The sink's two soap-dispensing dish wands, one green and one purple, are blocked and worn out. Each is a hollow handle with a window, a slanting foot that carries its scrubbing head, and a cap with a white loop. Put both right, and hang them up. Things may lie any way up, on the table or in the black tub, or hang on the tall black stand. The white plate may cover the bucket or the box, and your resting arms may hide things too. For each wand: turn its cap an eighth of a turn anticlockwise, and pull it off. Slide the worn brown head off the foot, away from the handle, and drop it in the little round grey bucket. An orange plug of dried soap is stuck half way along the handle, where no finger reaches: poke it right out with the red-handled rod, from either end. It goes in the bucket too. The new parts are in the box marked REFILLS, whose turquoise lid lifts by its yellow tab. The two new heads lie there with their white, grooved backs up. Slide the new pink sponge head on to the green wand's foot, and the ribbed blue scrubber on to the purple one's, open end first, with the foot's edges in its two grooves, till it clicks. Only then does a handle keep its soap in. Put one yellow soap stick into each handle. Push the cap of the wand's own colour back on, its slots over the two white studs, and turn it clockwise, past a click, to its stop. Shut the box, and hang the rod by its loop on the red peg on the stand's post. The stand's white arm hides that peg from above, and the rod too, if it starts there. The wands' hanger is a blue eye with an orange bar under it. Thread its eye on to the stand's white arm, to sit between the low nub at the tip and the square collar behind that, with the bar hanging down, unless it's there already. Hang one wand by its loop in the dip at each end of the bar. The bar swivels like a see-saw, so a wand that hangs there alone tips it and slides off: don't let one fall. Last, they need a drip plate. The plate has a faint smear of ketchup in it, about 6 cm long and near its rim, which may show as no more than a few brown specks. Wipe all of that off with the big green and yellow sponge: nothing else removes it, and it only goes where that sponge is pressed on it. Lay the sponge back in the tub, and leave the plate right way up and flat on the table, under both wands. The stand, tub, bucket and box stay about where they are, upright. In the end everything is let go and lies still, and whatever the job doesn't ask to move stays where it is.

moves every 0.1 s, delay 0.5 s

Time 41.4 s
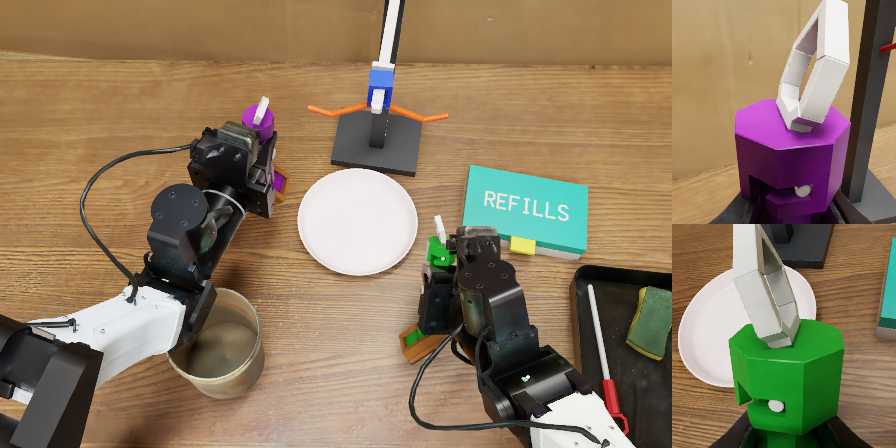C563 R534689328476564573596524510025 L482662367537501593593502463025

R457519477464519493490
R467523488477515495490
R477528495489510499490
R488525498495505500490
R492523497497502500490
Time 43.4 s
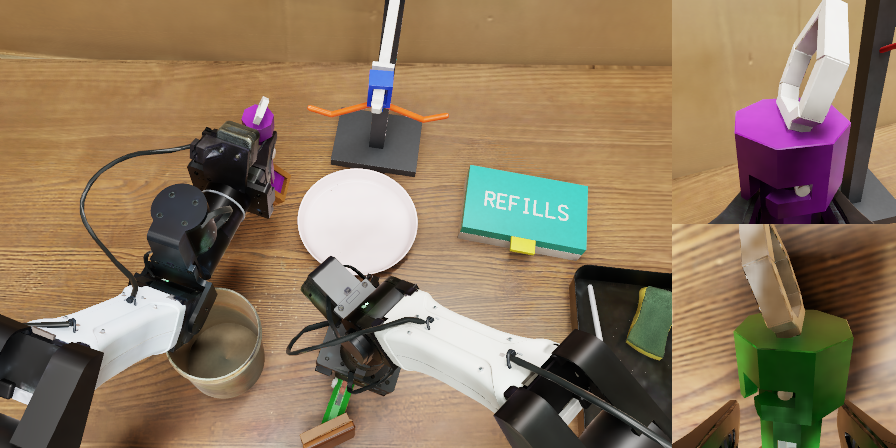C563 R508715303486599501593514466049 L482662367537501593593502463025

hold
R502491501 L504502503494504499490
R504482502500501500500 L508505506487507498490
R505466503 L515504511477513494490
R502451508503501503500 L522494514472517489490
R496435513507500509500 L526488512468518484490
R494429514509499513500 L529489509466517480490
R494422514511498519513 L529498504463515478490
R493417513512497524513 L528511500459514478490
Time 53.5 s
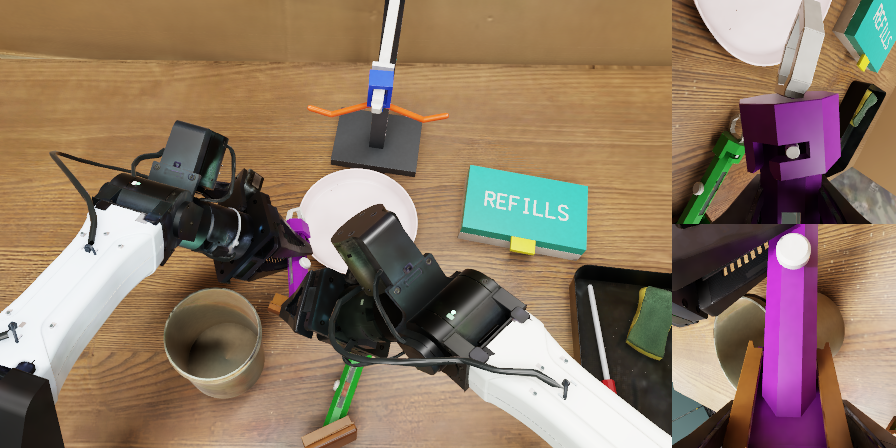C563 R493669307439577520576564487048 L495678330571570508564430532024

R507492498
R508491497
R508490496 L498502501
R508488496 L497502502
R509486496 L496502503
R509485496 L495503504
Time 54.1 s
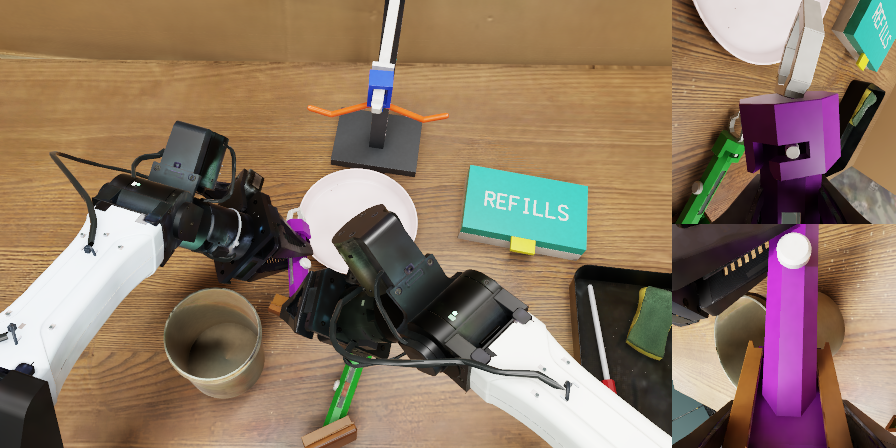C563 R493669307439577520576564487048 L495678330572569508564430532024

R510484495 L494504505
R510482495 L492506507501498503490
R511481494 L491506508501498504490
R509484496 L491506507501498503490
R507490497 L497503503
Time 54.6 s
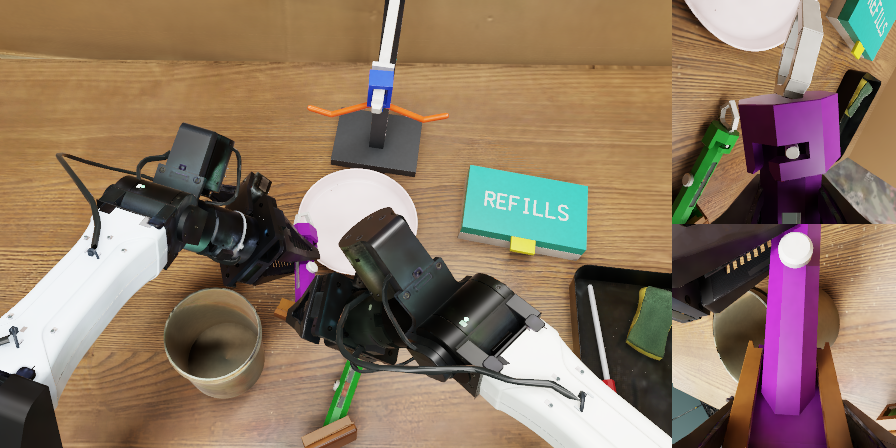C563 R495667305440577520577563487048 L497677328574567505563429531024

R507492497 L501502501
R507491497 L502501500
R507490497 L502499500
R507490497 L502498500
R507491496 L502497500
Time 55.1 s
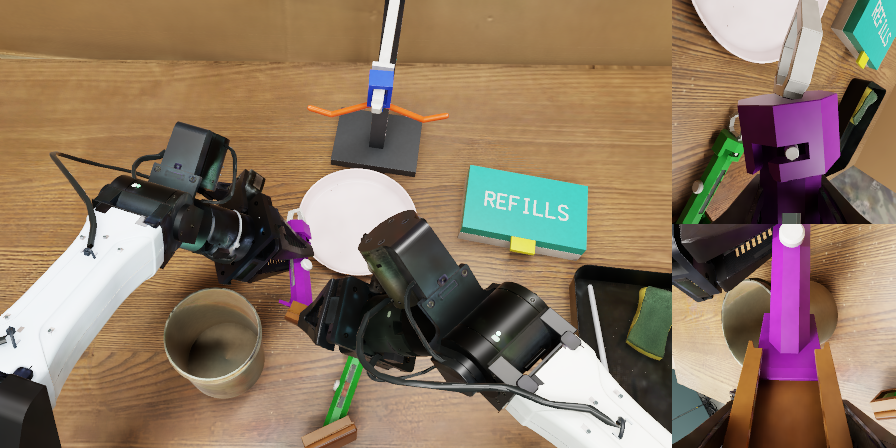C563 R499662302439577521576564488048 L495678330571570508565430531024

R507493496 L502497499
R508495496 L502496499
R508496496 L502497500
R507495495 L502497500
R507496496 L501497500
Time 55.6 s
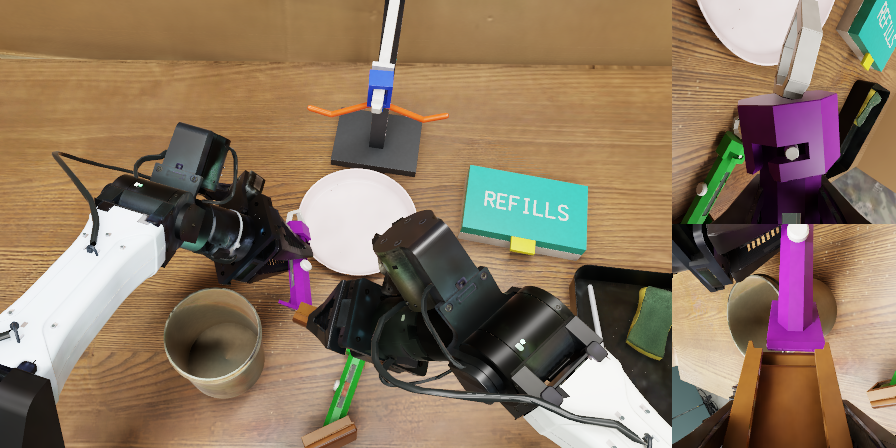C563 R501657300439576522576564489048 L495679330571570508565431531024

R506496496 L501497500
R506497497 L501498500
R506497497 L500498501
R504499498 L500498501
R502501499
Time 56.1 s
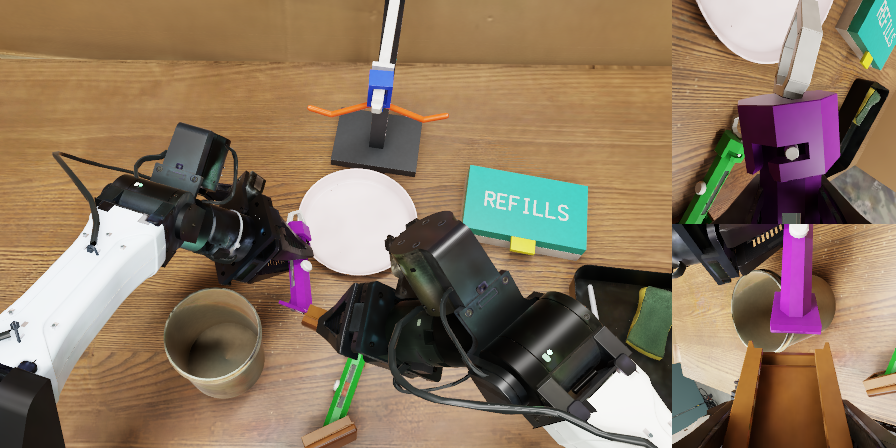C563 R504654298439576522576564489048 L495679329571570507565431531024

R502503499 L500498501
R502504499 L500498501
R502504499 L500498501
R501504500
R501504500
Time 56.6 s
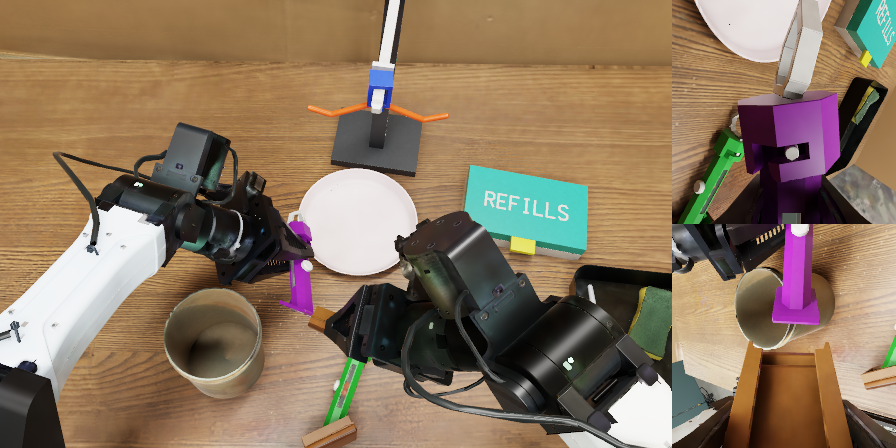C563 R505651297438575523575565489048 L495679329572569507565430531024

R500503500
R500503500
R500503500
R500503501
R500503501
R500503501
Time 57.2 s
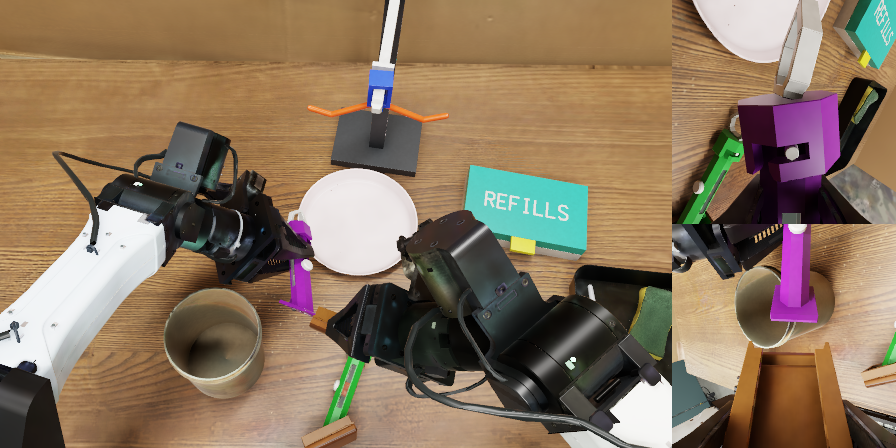C563 R506651297438575522575565488048 L495678330572569507564430531024

R500502500
hold
hold
hold
R489502503499499497490 L497501511
R479503505498497495490 L494502523500499501490
